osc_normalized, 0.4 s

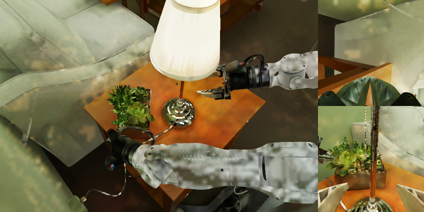R 551 114 200, 69 65 -32, 69 -73 -1, 73. L 649 470 75, 80 13 -58, 58 7 81, 0. Camera 239 580 849, 43 -37 -82, -65 -76 0

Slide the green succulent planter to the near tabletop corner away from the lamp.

[0.045, 0.047, -0.018, 0.000, 0.000, 0.000, -0.33, 0.063, 0.000, -0.019, -0.022, -0.003, 0.034, 1.00]
